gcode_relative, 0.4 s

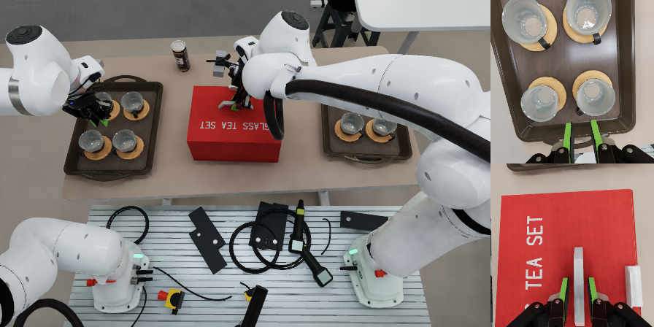R 424 6 161, 2 41 -91, 100 -8 -1, 28. L 373 416 171, 0 0 -100, -5 -100 0, 24. Camera -151 -9 959, 42 0 -91, -4 -100 -1

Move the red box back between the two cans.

T1 G91 G1 X-0.5 Y0.2 Z-0.9 A-0.1 B-0.2 C0.0 S0.0
T2 G91 G1 X0.0 Y0.0 Z0.0 A0.0 B0.0 C0.0 S23.8
